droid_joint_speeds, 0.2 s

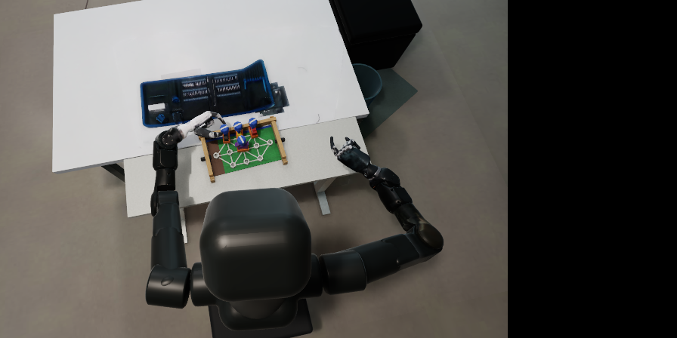R joints -15 -62 35 11 -90 17 -52, 443 -341 152, 91 18 -39, -5 95 32, 54, tips -34 80 169, -36 151 179, -33 94 115, -52 95 113, -70 99 108. L joints -47 18 -1 43 11 -12 -52, 535 82 116, -28 -90 -34, 95 -32 6, 30, tips 3 88 165, 5 141 177, 14 99 112, 32 102 111, 50 107 111. Camera 25 -5 1151, 31 -2 -95, -8 -100 -1

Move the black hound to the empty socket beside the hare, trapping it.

[0.00, 0.00, 0.00, 0.00, 0.00, 0.00, 0.00, 0.32, 0.000, 0.000, 0.000, 0.000, 0.000, 0.000, 0.000, 0.000, 0.000, 0.000, 0.000, 0.000, 0.000, 0.000, 0.000, 0.03, 0.03, -0.13, 0.10, -0.10, -0.11, 0.11, 1.00, 0.000, 0.000, 0.000, 0.000, 0.000, 0.000, 0.000, 0.000, 0.000, 0.000, 0.000, 0.000, 0.000, 0.000, 0.000]
